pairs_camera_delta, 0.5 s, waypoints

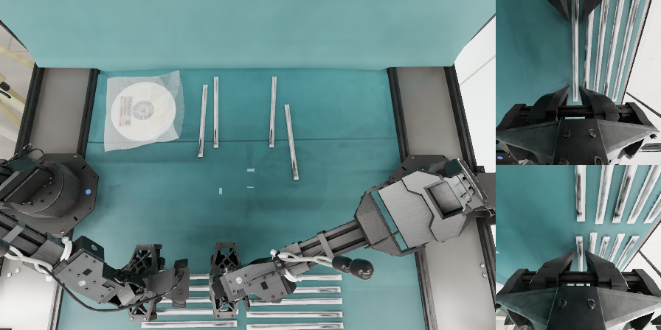R -64 265 737, -18 28 94, 0 96 -28, 20. L -202 263 732, 19 28 94, 1 96 -28, 20. Camera 796, -1 -29 -96

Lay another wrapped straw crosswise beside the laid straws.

R: position x=+84 y=-137 z=+0 rotation rx=-1.4 ry=+12.3 rz=+21.4 grip=+6 | L: position x=+47 y=-52 z=-21 rotation rx=+2.3 ry=+2.0 rz=+24.6 grip=+6
